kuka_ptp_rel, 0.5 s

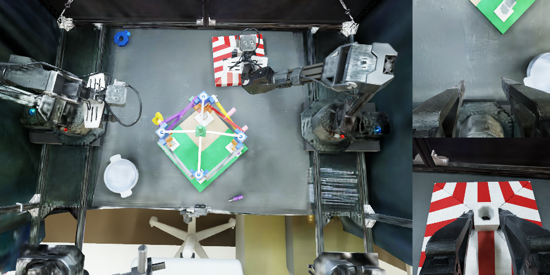R joints -15 15 35 98 -56 -48, 269 -136 92, 86 7 -50, 9 -100 2, 28. L joints -9 -41 41 4 70 -10, -10 257 216, 0 -34 -94, -100 0 0, 47. Camera -218 -22 935, 18 1 -98, 3 -100 0

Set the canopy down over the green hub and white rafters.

R: PTP_REL {A1 1.09, A2 -13.62, A3 -4.84, A4 10.86, A5 -2.60, A6 -21.96}
R: GRIP(0.0)
L: GRIP(48.0)
